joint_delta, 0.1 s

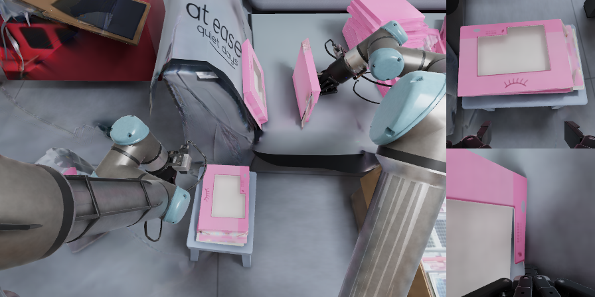R joints 72 -39 66 -104 -56 158, 780 -254 19, -1 59 -81, 0 -81 -59, 1. L joints 66 -65 130 -160 -104 -107, 452 174 -44, -3 -26 -97, -99 13 0, 88. Camera 108 29 758, 52 2 -86, 1 -100 -1

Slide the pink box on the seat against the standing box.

R531493517467506537499
